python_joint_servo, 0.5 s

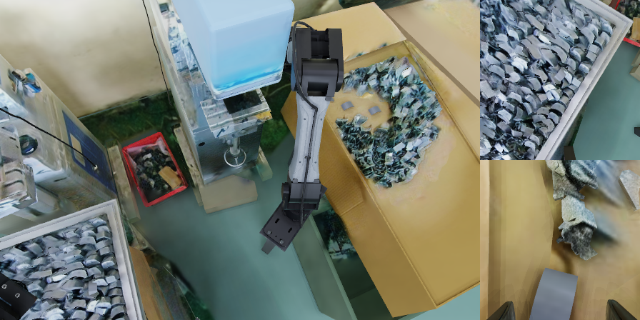R joints -54 132 79 -19 41 61, 182 -661 -36, -38 -58 -72, -85 53 2, 47. L joints 12 77 97 -85 5 11, 270 271 296, 44 0 -90, 1 -100 0, 98. Camera 0 22 808, 23 -32 -92, -79 -61 1
right.servo_j([-0.938, 2.296, 1.378, -0.331, 0.709, 1.072])
right.gripper.move(0.047)
left.servo_j([0.212, 1.348, 1.700, -1.481, 0.093, 0.184])
left.gripper.move(0.098)

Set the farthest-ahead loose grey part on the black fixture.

right.servo_j([-0.944, 2.332, 1.386, -0.311, 0.716, 1.083])
right.gripper.move(0.046)
